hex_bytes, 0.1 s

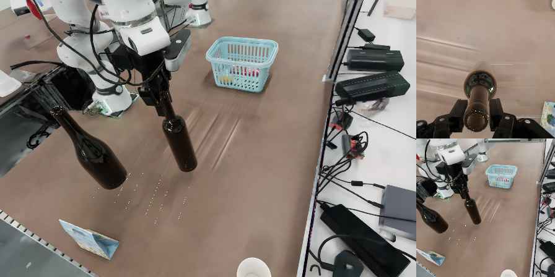R -163 390 470, 0 100 1, -21 1 -98, 29. Camera 742, -8 75 65, 99 11 0

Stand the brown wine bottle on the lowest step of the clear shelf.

7FF800830800800800FFC
